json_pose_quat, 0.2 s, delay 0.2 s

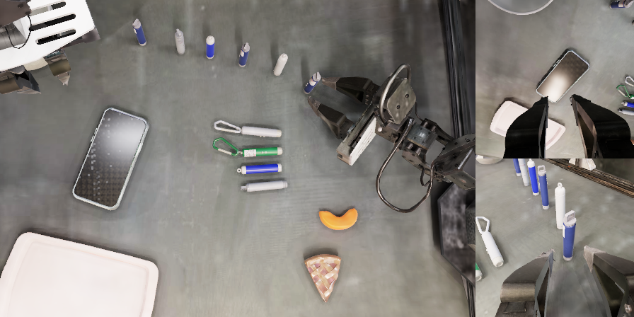R 214 -183 31, 56 75 -36, 80 -60 0, 31. L 167 184 199, 0 2 -100, 37 -93 -2, 25. Camera -3 1 701, 16 -7 -98, 0 -100 7
{"right": {"position": [0.214, -0.183, 0.031], "rotation": [0.254, -0.736, -0.370, -0.507], "gripper": 0.031}, "left": {"position": [0.167, 0.184, 0.199], "rotation": [0.008, -0.982, -0.191, 0.000], "gripper": 0.025}}

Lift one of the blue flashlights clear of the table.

{"right": {"position": [0.221, -0.173, 0.031], "rotation": [0.254, -0.733, -0.371, -0.511], "gripper": 0.032}, "left": {"rotation": [0.008, -0.982, -0.190, -0.001], "gripper": 0.026}}
